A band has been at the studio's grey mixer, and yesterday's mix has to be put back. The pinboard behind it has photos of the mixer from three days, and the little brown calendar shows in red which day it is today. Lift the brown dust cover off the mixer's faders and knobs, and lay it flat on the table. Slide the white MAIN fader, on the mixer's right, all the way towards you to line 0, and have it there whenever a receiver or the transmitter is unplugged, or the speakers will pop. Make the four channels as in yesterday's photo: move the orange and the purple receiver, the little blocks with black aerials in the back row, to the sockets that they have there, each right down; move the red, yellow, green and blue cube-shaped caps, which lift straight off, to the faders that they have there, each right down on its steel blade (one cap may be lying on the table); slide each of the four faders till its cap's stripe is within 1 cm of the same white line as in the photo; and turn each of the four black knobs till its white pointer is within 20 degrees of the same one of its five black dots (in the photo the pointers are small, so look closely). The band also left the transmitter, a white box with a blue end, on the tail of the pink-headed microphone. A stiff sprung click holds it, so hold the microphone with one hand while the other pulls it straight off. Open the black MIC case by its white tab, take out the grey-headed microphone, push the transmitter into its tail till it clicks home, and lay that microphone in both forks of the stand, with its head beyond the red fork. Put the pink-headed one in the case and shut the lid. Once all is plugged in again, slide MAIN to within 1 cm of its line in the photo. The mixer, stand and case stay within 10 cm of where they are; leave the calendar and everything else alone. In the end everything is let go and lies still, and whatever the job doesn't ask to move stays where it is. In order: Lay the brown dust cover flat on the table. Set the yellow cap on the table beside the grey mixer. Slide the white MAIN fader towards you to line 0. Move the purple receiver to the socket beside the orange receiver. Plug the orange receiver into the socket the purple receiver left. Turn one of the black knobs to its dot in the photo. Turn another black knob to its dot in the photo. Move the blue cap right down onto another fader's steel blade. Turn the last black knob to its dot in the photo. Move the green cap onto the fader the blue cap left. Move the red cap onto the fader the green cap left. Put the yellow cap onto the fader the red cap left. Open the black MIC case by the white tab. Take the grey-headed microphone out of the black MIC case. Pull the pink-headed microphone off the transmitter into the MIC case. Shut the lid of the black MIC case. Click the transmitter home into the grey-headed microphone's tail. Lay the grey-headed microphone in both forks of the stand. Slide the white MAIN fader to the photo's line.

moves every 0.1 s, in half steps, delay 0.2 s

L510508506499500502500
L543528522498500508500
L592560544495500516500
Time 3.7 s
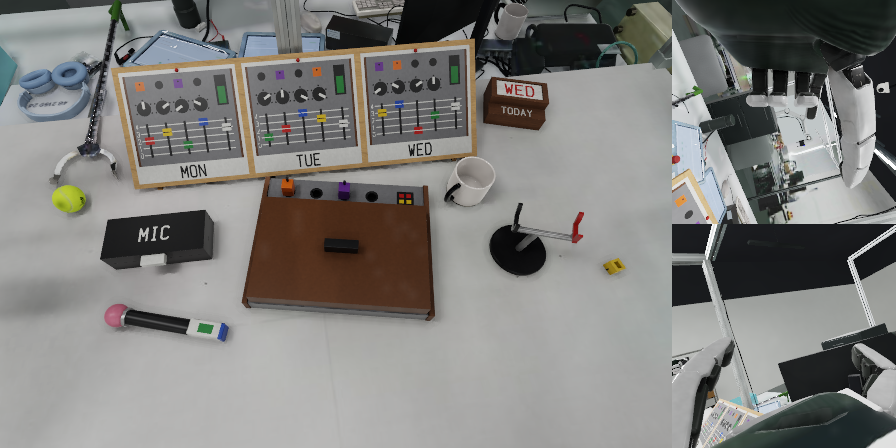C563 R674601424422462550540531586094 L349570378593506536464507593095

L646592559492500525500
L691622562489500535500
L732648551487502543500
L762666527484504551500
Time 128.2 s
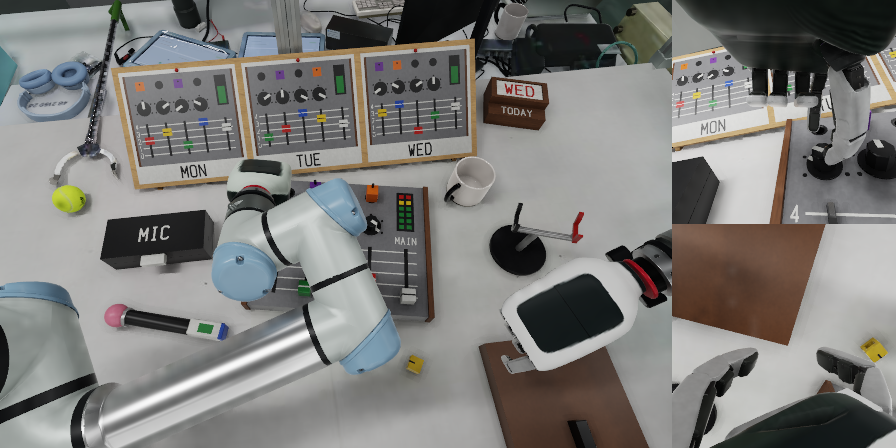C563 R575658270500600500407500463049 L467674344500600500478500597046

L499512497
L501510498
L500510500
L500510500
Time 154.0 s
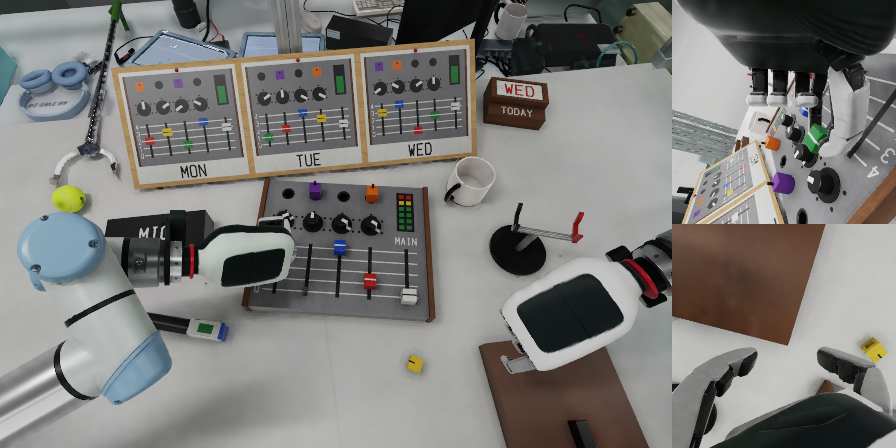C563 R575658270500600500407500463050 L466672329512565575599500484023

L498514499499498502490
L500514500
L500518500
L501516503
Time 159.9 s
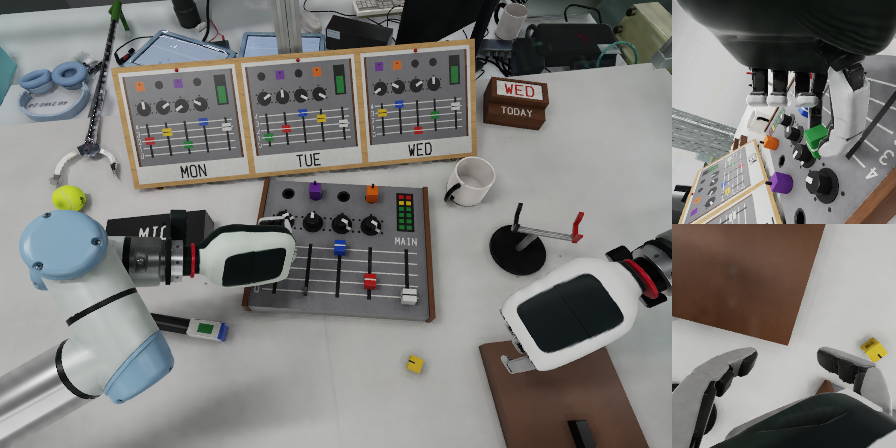C563 R575658270500600500407500463050 L466671329511566575599501485023

L520518502466502494490
L518516501457502494490
L516514500451502497490
L510506499447500499490
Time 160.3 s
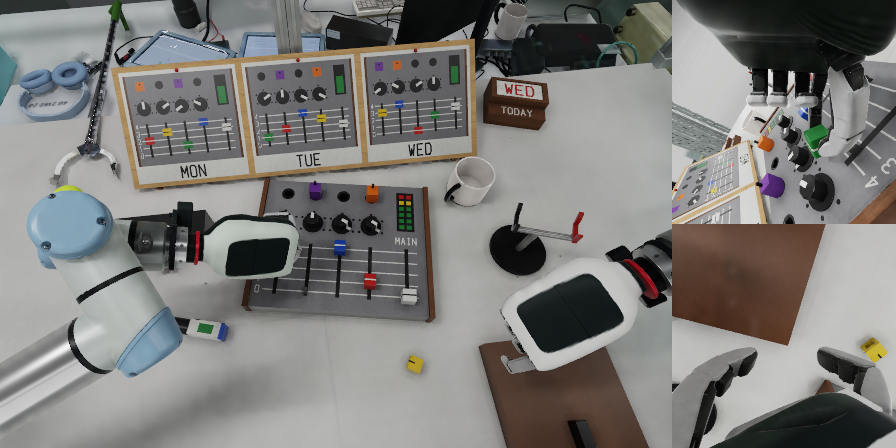C563 R575658270500600500407500463050 L468673329513576564599496485023

L501500498448500502490
L489492498449500505490
L482486499454502508490
L479482500460500509490
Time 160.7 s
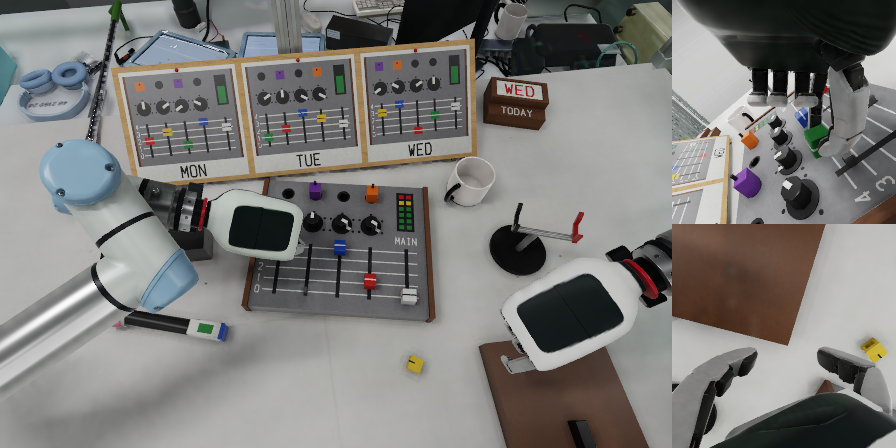C563 R575658270500600500407500463050 L470674329514592536599491487023

L480484498470500508490
L487490499483500506490
L493496500492500502490
hold
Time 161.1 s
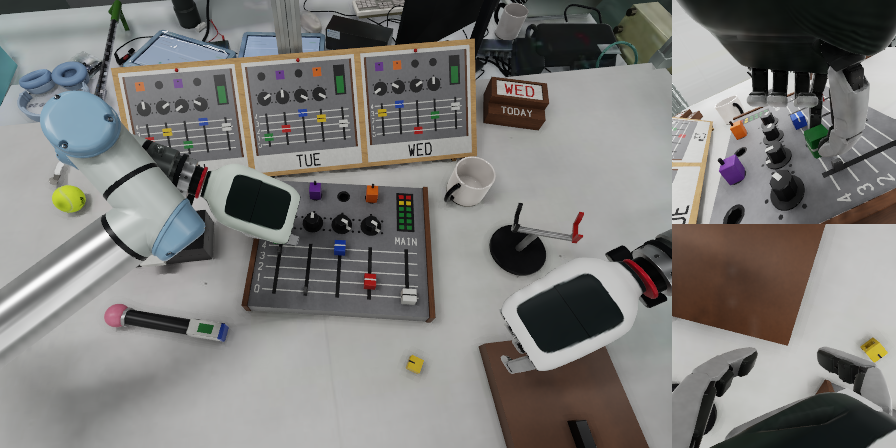C563 R575658270500600500407500463050 L466671328509599514599493488023

hold
hold
hold
hold
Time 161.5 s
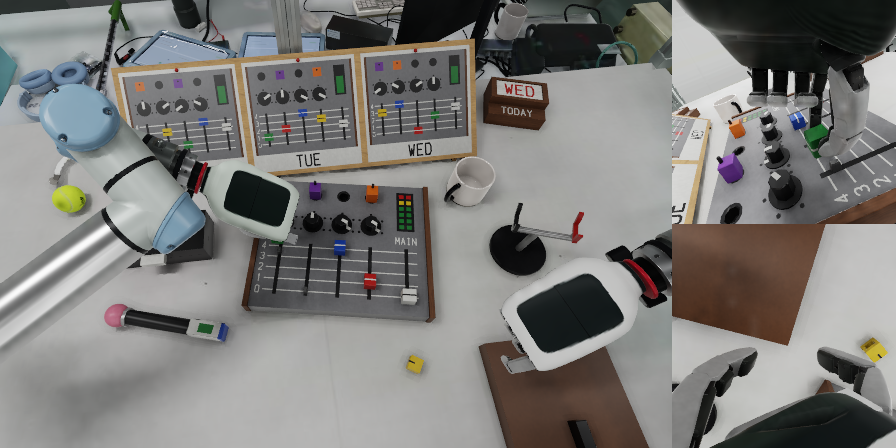C563 R575658270500600500407500463050 L466671328508599511599493488023

L497510501503498502490
L499518502504498505490
L500524500504498505490
L505516496
L505512496
L503514495502500501490
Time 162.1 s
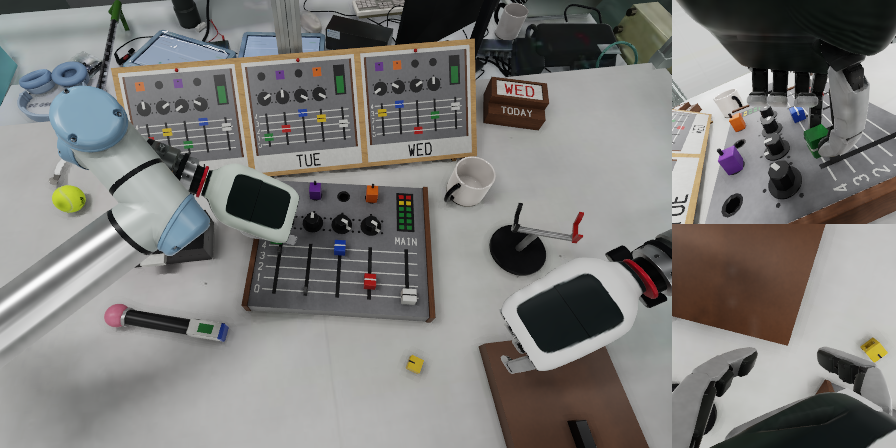C563 R575658270500600500407500463050 L465674329506599514599496490023

L502518497
L502518497
L502516497
L503512495
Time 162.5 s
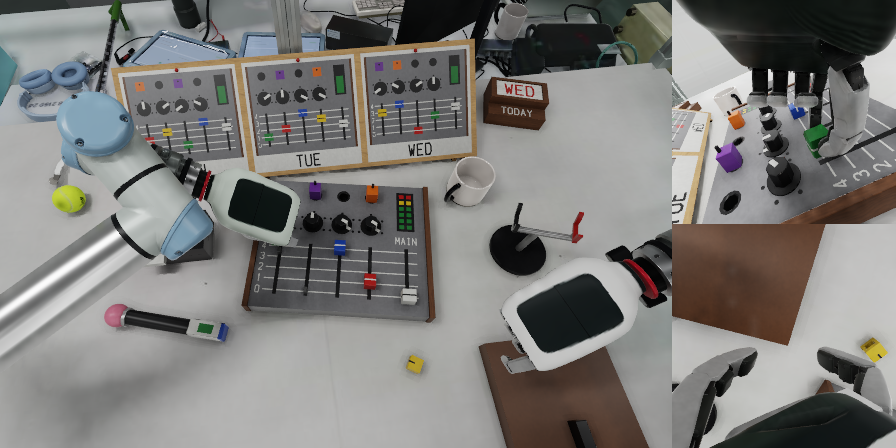C563 R575658270500600500407500463050 L465676329505599515599496490023

L503510495
L505510496
L505508496
L503510495
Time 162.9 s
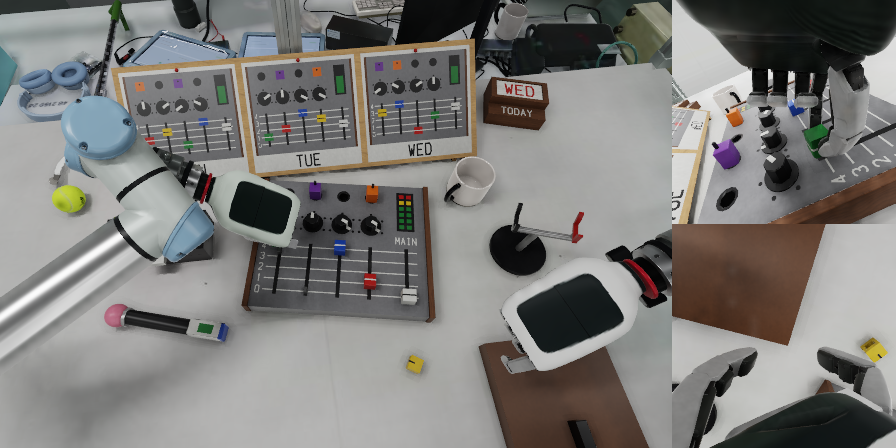C563 R575658270500600500407500463050 L465677329505599515599496490023

L502512492
L502512492
L501514491
L501514491
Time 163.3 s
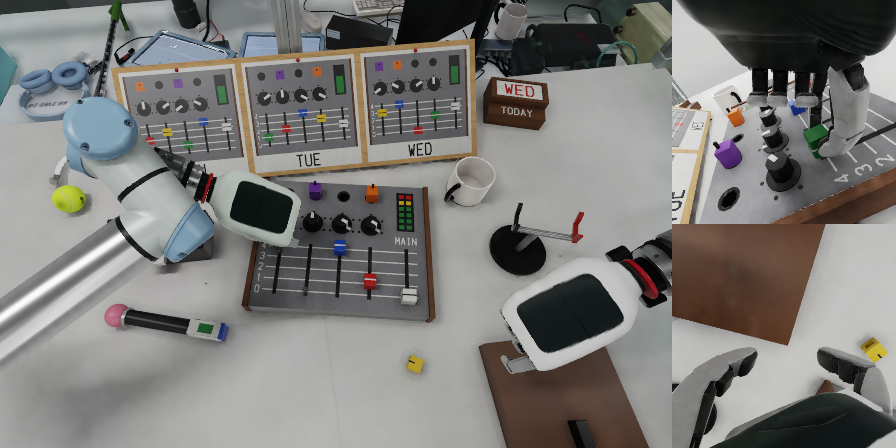C563 R575658270500600500407500463050 L466678330506599516599496490023

L501516491
L501514491
L501514491
L501510494
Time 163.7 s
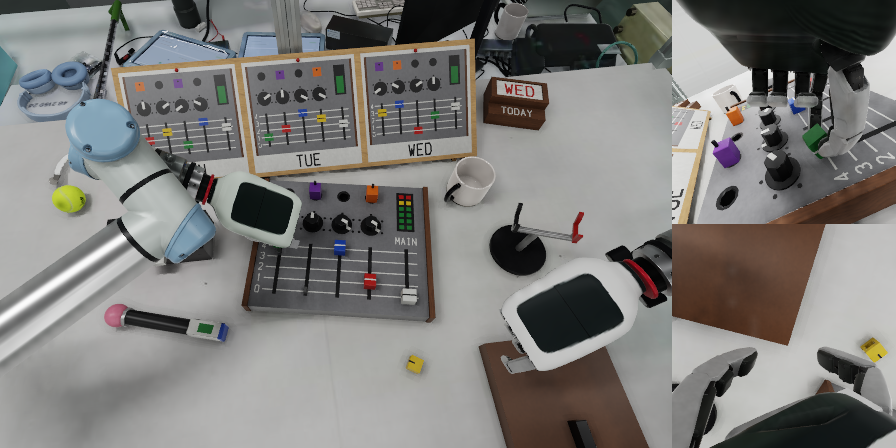C563 R575658270500600500407500463050 L466679329506599515599496490023

L501508494
L502508497
L502508497
L505508496
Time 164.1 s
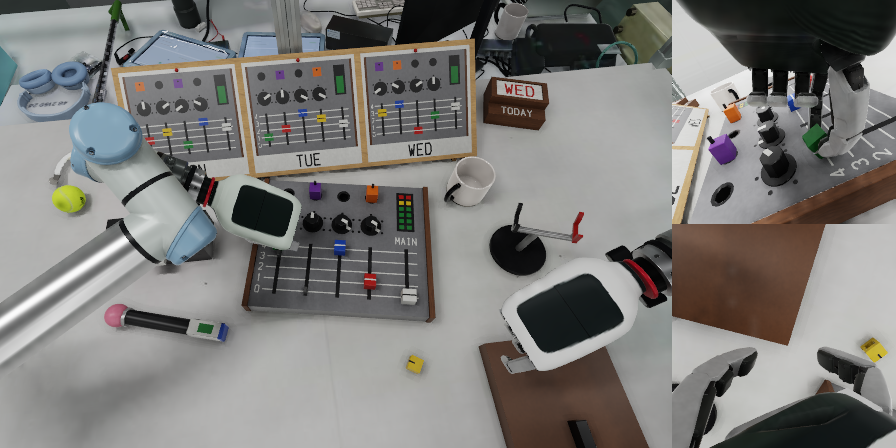C563 R575658270500600500407500463050 L465680329505599515599496490023

L503508495
L503508495
L501508494
L501506494
L501504494
L501504494
L501504494
L501504494
L501504494
L501504494
L501504494
L501504494
L501504494
L501504494
L501504494
L501504494
L501504494
L501504494
L501492494
L501480494
L503476495
L503472499
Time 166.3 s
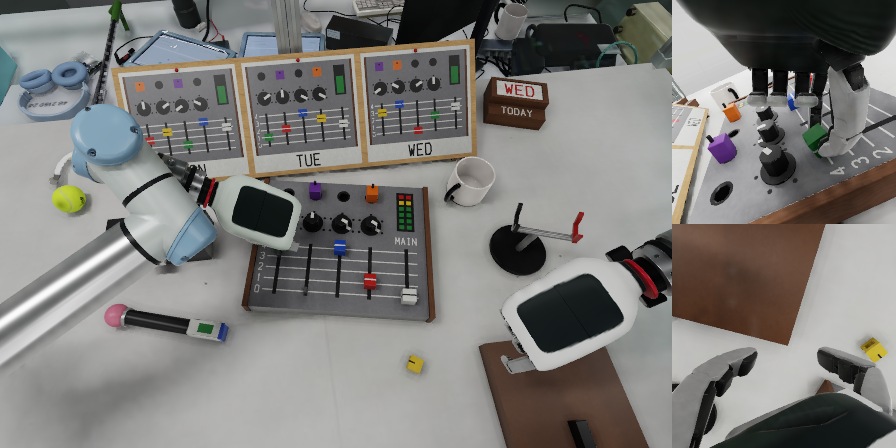C563 R575658270500600500407500463050 L465680329505599515599496490023

L503470499
L503470499
L503470499
L503468499
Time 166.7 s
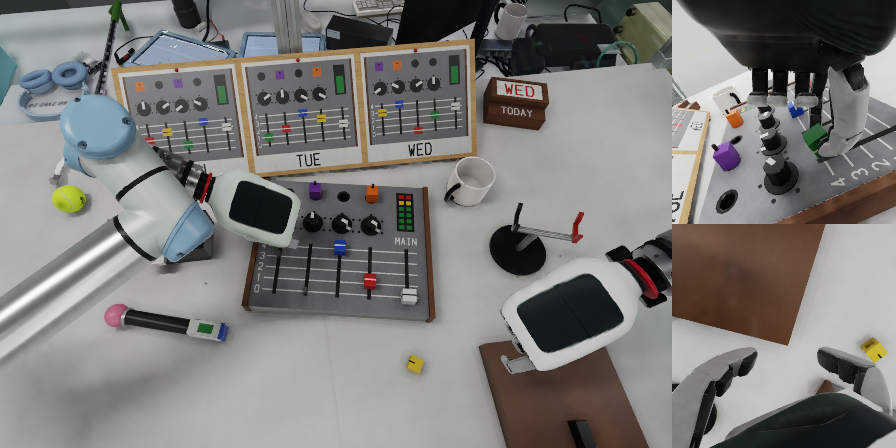C563 R575658270500600500407500463050 L465676329505599515599496490023

L503472499
L503484499
L503494499
L503496499
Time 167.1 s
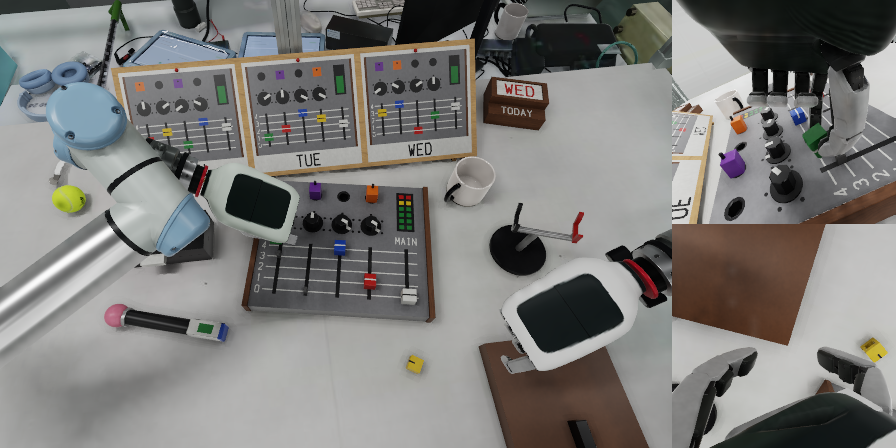C563 R575658270500600500407500463050 L465671329505599515599496490023

L503496499
hold
hold
hold
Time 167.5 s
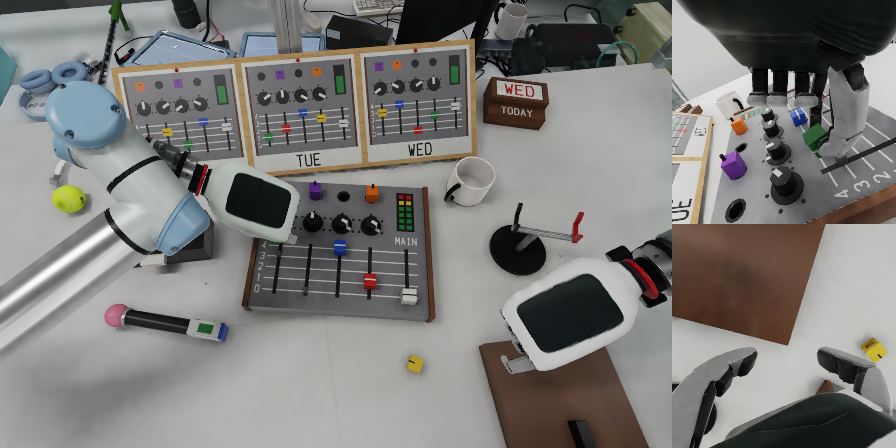C563 R575658270500600500407500463050 L465671329505599515599496490023

hold
L506506497506500497490
L521514487519502490490
L537524473538504483490
L545520459550506478490
L540506456554504478490
L529492459548502481490
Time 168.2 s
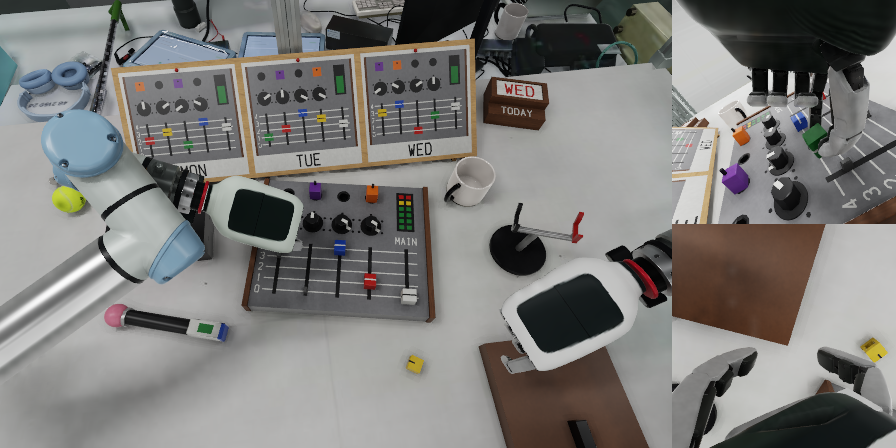C563 R575658270500600500407500463050 L470673326512595529599491487023

L514490471532500489490
L505496484515500495490
L501500494
L500502496
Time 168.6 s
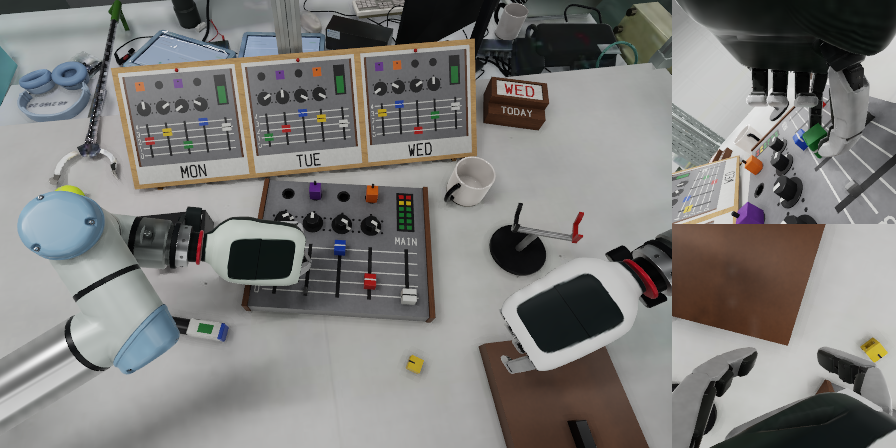C563 R575658270500600500407500463050 L474671320522582553597485483023

hold
L501504498
L501504498
hold
L503504499503500499490
L514506499508500498490
L532508500516500496490
L548508500525498493490
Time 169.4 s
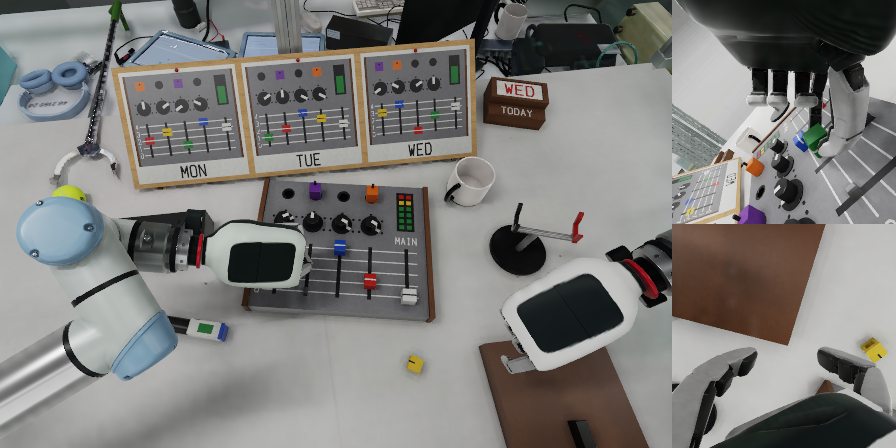C563 R575658270500600500407500463050 L475672320523581554597485482023

L558510499531496490490
L561510494538494490490
L564508486543494490490
L558506480545492494490
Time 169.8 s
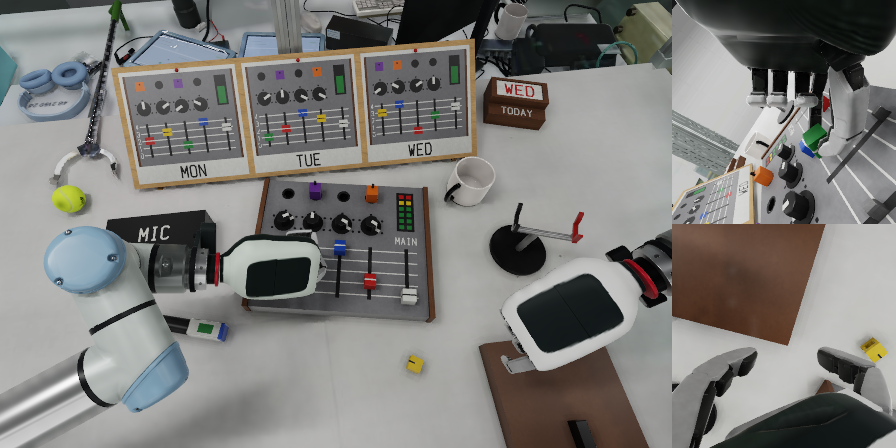C563 R575658270500600500407500463050 L483674320525570566597483481023

L551502472546490497490
L541500466547486499490
L530498457546486501490
L519496451544486505490
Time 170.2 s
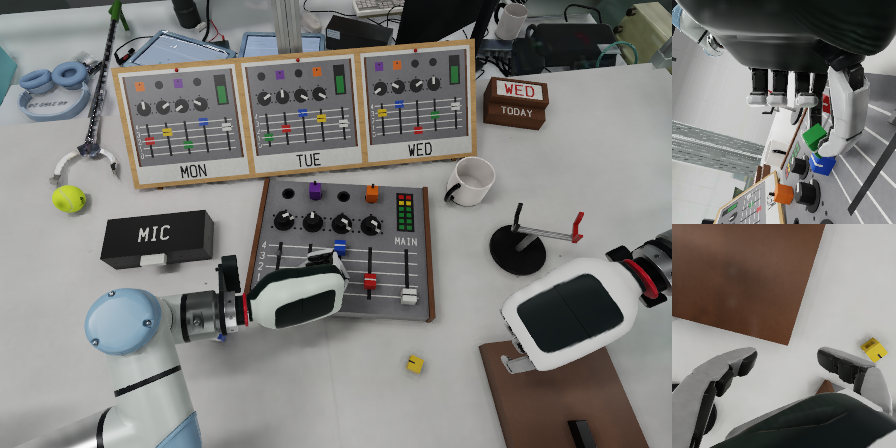C563 R575658270500600500407500463050 L493675316523548585597485482023

L511494446540486507490
L503494446536486509490
L497494450531486511490
L494494455526488511490
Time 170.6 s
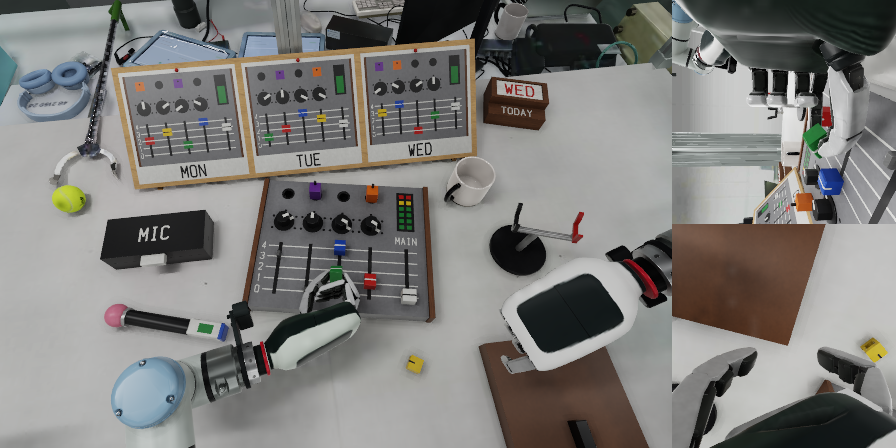C563 R575658270500600500407500463050 L497674307514524596599492488023

L494494462518492508490
L495496476511496504490
L499498490
hold
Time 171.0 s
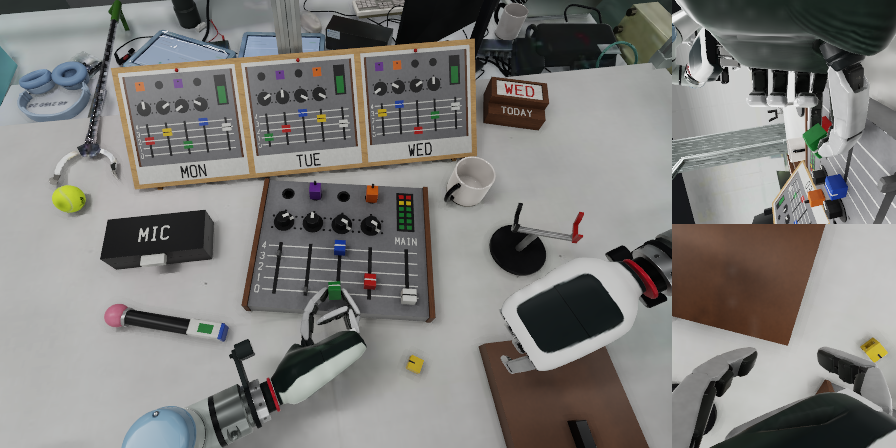C563 R575658270500600500407500463050 L496674299506510599600500494023

hold
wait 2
L500512500
L500524500
L500528500
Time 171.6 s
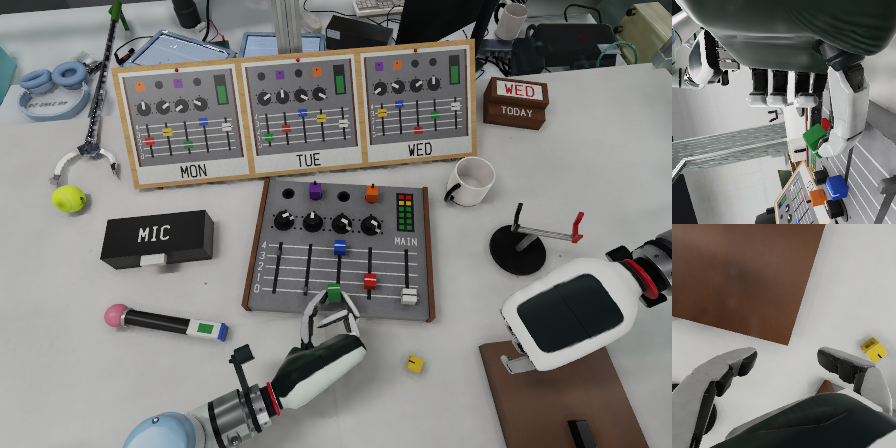C563 R575658270500600500407500463050 L496674298506509599600500494023

L500522500
L502518501
L502518501
L502516501
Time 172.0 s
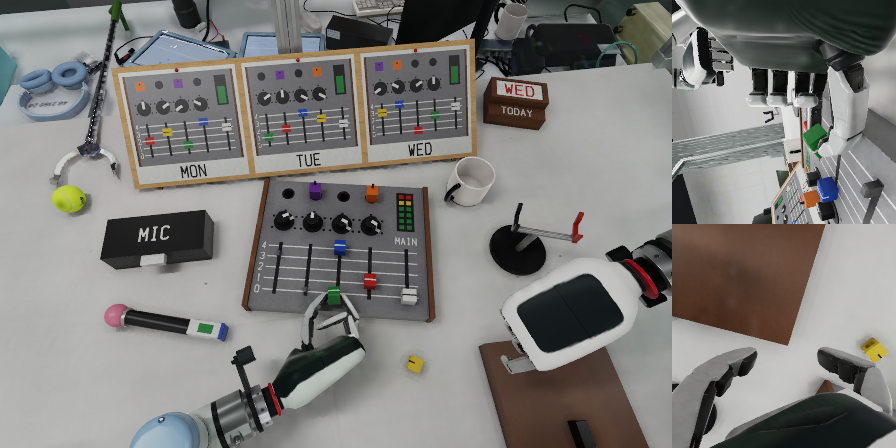C563 R575658270500600500407500463050 L495678298506509599600500494023

L500510500
L500506500
hold
L500500500500500500526
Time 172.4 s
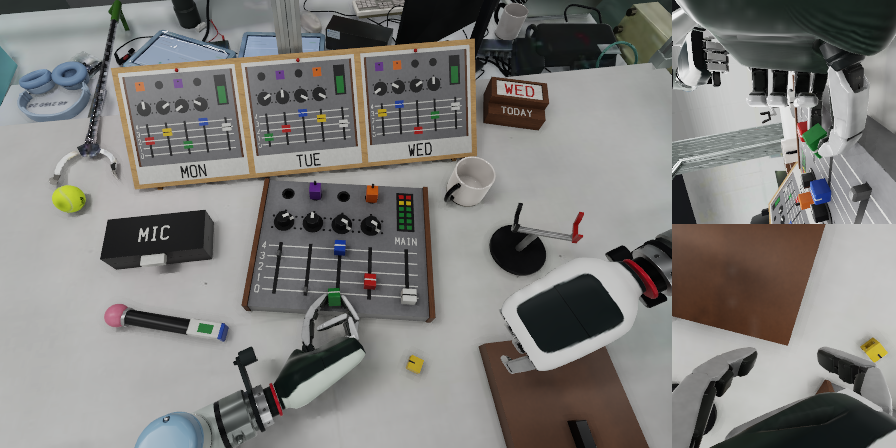C563 R575658270500600500407500463050 L496680299506509599600500494023

L500498500500500500526
L500500500500500500515
L500500500500500500505
hold
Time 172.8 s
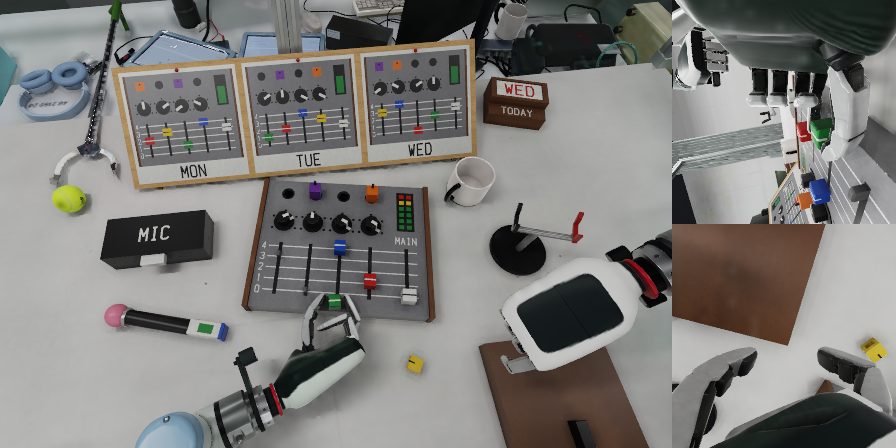C563 R575658270500600500407500463050 L496681299506509599600500494036

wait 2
L500488500
L500476500
L500474500
L499474502500500500513
L497472501500500500513
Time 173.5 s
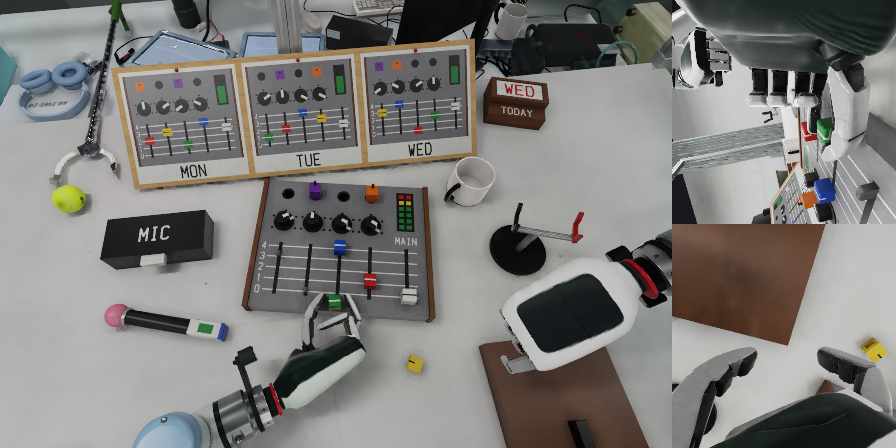C563 R575658270500600500407500463050 L496678299506509599600500494037

L497474501500500500508
L497474501
L499474502
L500474500
